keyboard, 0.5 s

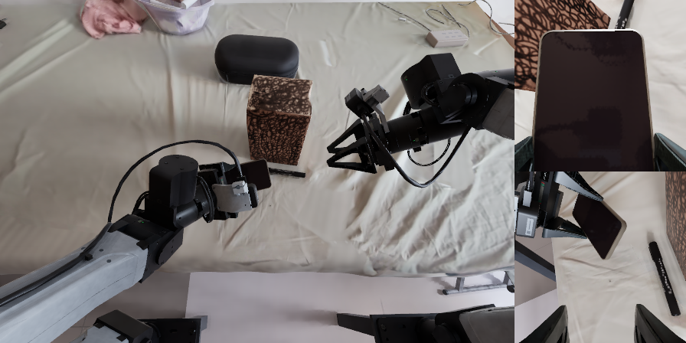R 150 369 248, -84 54 0, 23 35 91, 44. L -52 469 238, 51 56 65, 22 65 -73, 73. Camera 572, 0 87 49, 100 0 0

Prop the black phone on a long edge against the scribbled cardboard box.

L> d50 r12 w5 i17 e19 j5 x11
